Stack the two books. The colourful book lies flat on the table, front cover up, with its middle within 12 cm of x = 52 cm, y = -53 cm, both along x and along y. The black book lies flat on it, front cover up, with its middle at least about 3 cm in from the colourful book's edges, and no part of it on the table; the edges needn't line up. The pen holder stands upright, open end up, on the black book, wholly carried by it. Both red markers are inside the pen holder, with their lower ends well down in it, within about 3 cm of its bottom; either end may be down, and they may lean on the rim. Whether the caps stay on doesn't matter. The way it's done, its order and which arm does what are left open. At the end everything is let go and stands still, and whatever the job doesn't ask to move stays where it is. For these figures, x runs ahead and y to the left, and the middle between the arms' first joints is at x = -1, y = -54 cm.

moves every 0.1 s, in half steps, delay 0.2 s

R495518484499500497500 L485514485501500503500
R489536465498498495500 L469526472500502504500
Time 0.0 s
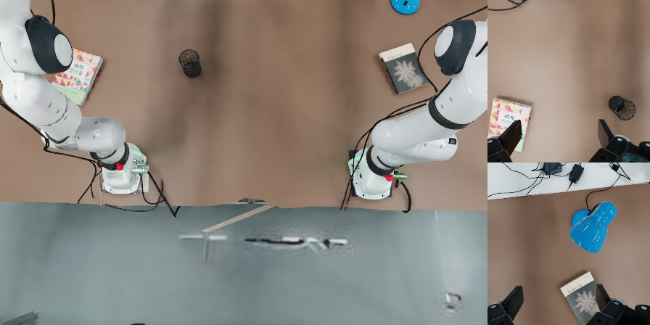C577 R668692481505598519599497487087e642654352 L378702473504600502600496492088e372651351

R482570445498496483500 L449556450502504517500
R478592434495494475500 L441574441503506529500
R477616433493490462500 L441598437506510540500
R482622436493488458500 L441604440508510545500
R483624441494486452500 L441612441510510550500
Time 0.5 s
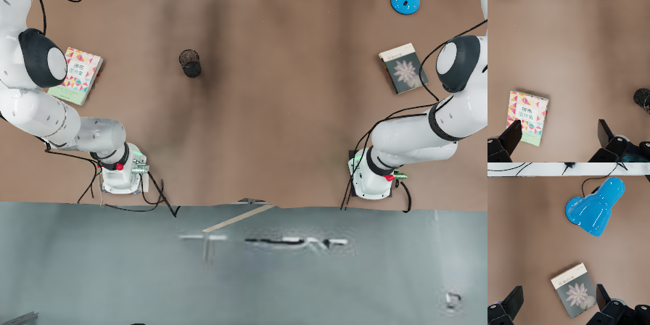C577 R663711467522597514598479494087e638650340 L365718461485599503598515487088e372649340

R485624442495484450500 L444612443510512553500
R486624450499484447500 L448614450514514555500
R490624451500482448500 L446614453515514553500
R491626457504482450500 L450618458516512551500
R491628461506482451500 L450616462517512550500
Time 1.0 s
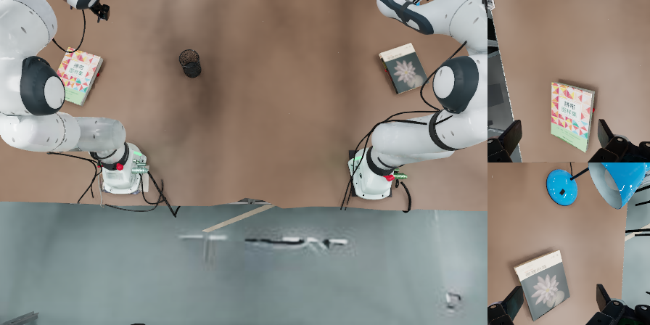C577 R658748451564575517574434511087e633650335 L349750445439577516575564480088e374648331

R494630469506482455500 L457620470516512547500
R496630473506484458500 L459624474514512541500
R502618483507488470500 L463614485511508531500
R502612488507490479500 L468606492509506521500
R508578498503496490500 L477574501506502510500
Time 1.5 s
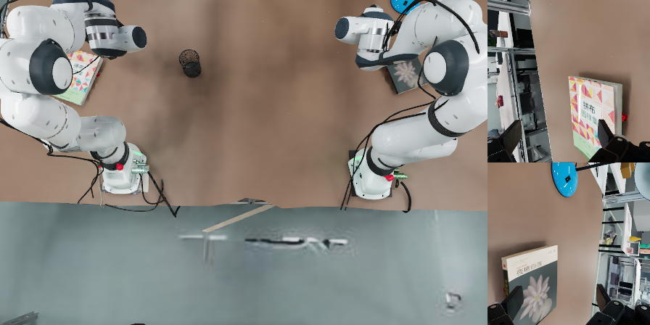C577 R657779443582549529546413516087e631653349 L339779437418550529547587482088e375650345

R508554502 L486554504
R505520507 L494518506
R501504503 L498502504
hold
hold
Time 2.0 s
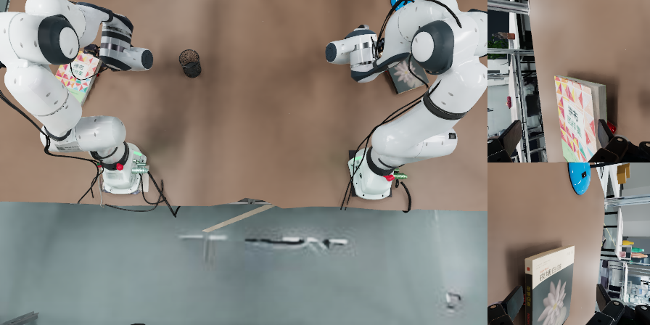C577 R658792443584546531543411516087e631660364 L336791437416546531543589484088e374655363

hold
hold
R506514501 L498514504
R510530503 L494532508
R514548507 L489550512
R514554512 L487556516500498500500
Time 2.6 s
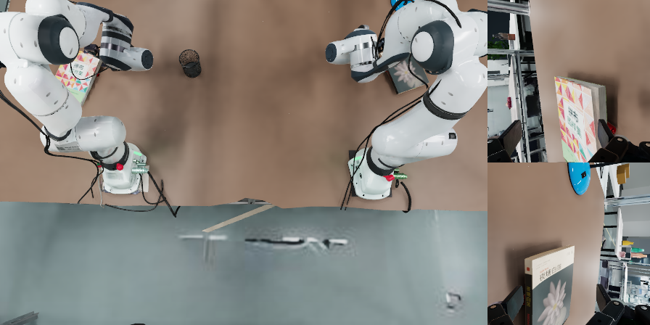C577 R659794442584545531542411516087e631661366 L336794437417546531543589484088e374657366

R512542511 L491542513
R510532507502498501500 L492532511
R504514505 L494514506
R501506503 L496506503
hold
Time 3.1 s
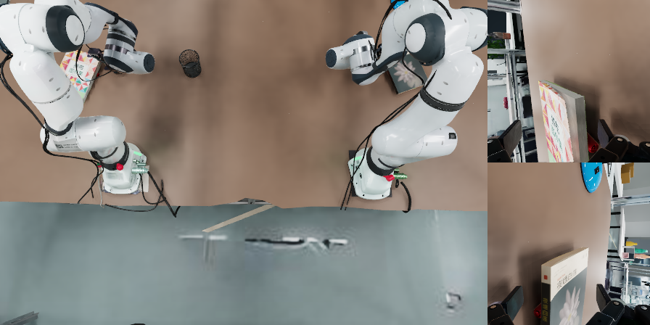C577 R662803444583545532542411516087e632667373 L334803440416546530543589484088e372663376

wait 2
R499506502 L500504500
R500510500 L500508500
R500512500 L500512500
R501512503 L499514502
R501510503 L499512502
R502510501 L500512500
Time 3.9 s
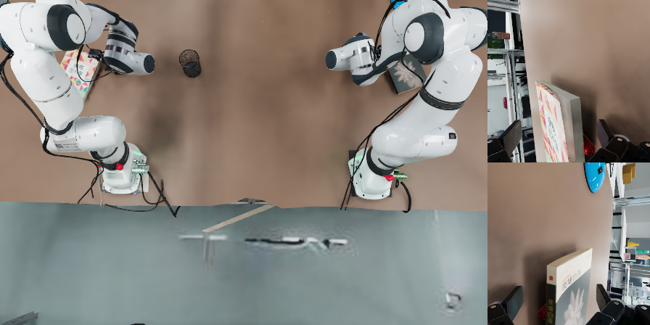C577 R662805444583546532543411516087e632668374 L334805440416546531543589484088e372664377

R500500500 L500500500
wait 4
L500504500
L500508500
L500512500
L500516500
L500500500
hold
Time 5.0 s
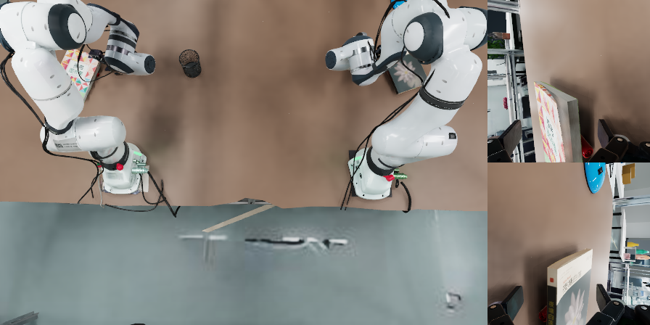C577 R662805444583545532543411516087e632668375 L334805440416545531542589485088e372664378

hold
hold
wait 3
R513498505 L490498506
R527496510 L479496514501498503500
R539498516 L467498516
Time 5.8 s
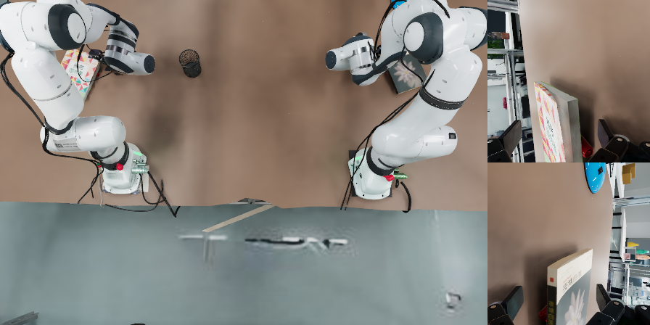C577 R663805444583545531543411516087e633668375 L333805440416545530543589485088e371664378

R540500519 L464502517
R534502518 L468504513
R530504516 L472502515
R526504516 L478504511
R522502514 L479504509
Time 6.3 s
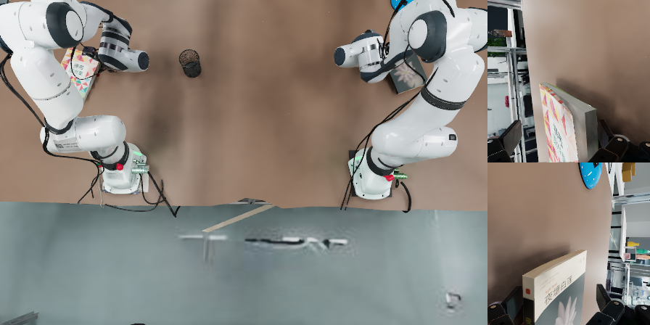C577 R672805448583546531543411516087e635668375 L325805444415544530542590485088e369665379

R511500508 L486502506
R503500504 L494500503
hold
hold
hold
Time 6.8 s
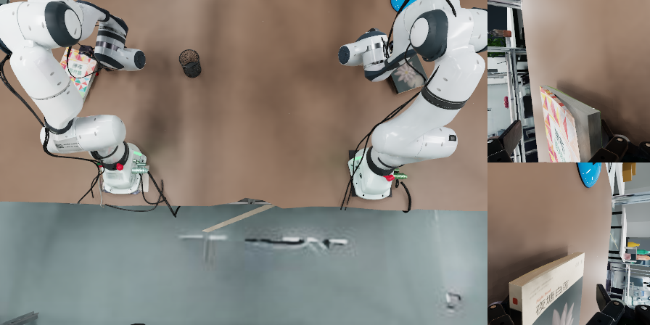C577 R675805449583546531543411516087e637668375 L323805445416545530542589485088e368665379

R499498502500500496460 L502498501501502503460
R497496501502500492460 L503496499502500505460
R492492498505500487460 L505490498505500512460
R490488497506500485460 L509488496506500514460
R488484496507500483460 L512486495506500519460
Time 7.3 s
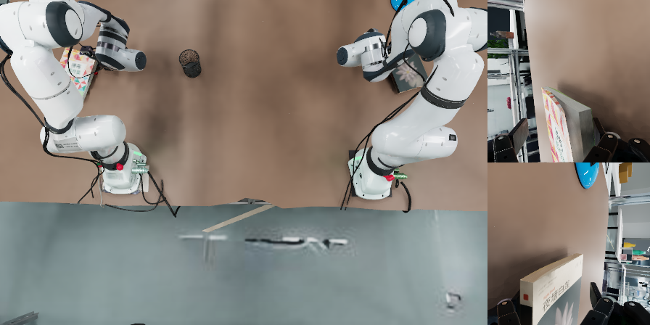C577 R674804449585541532538409515064e635670377 L323804445414541531539591486067e369666380

R488484496508502481460 L510484494506498519460
R489484494508502481460 L509484496507498517460
R488488496507500483465 L510486498507500517460
R494476499506500485474 L507476499506500514470
R502462501506500485482 L502462501505500516471
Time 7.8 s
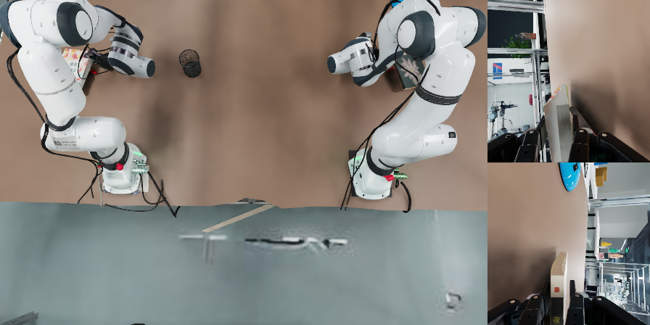C577 R671801448590525535524403509018e630673380 L326801443409526533525597491029e374669384

R502444501507502483482 L497442501506498519471
R501432498508502477482 L498428499507500524471
R499436497508500477490 L502434496507500524490
R499450497506500480490 L503444499508500520490
R504474497503500490490 L498470499503498511490
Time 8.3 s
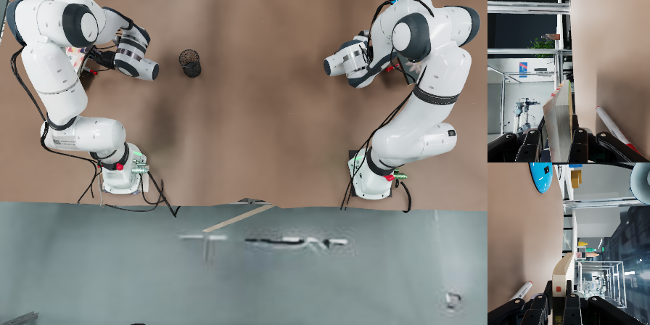C577 R671788448593507536507400503017e627673379 L327789444406508534508600497029e377670384

R503488499 L497486501
L498494499
R500494500 L497492501
R500494500 L499492502
R500496500 L499492502
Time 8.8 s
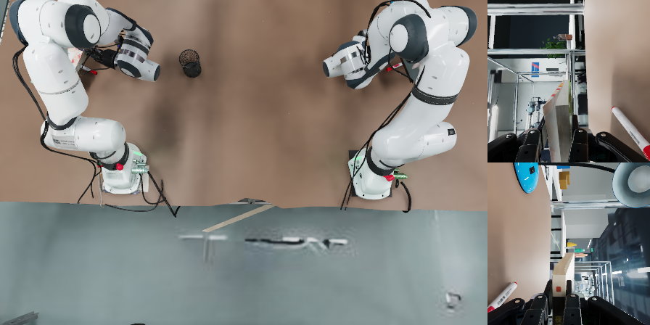C577 R671785448593503536503400501017e625673379 L326786443406504534504600499029e379669384

L500494500
hold
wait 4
L508480498
L516460495502504501490
L544440485501510503490
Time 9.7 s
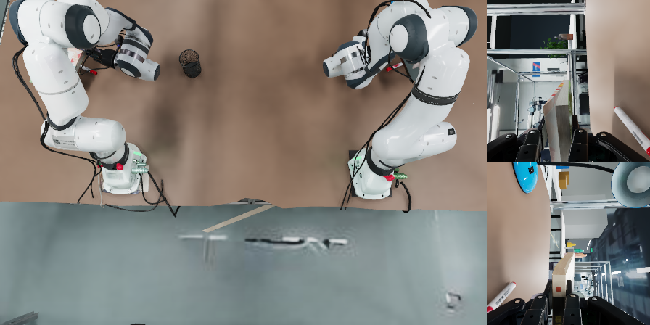C577 R671785448593503536503400501017e625673379 L326784443406503534503600499029e380667381

L565436476501514503490
L596444467501518503490
L611450466501522503490
L621460464499524502490
L619466463499524502490
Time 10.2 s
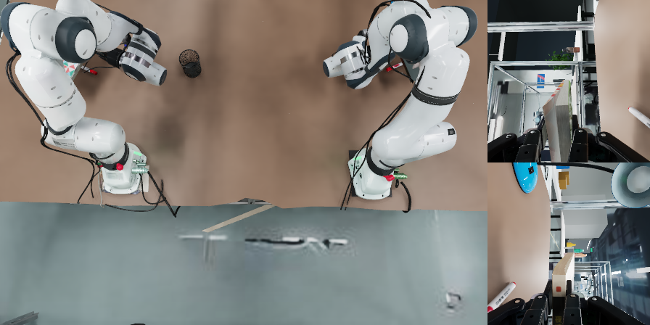C577 R671785448593503536503400501017e625673379 L346769438412501547501600500029e384659367

L623474468500524500490
L625482469502526501490
L626492472502526501490
L624494475502524501490
L628500480500524500490
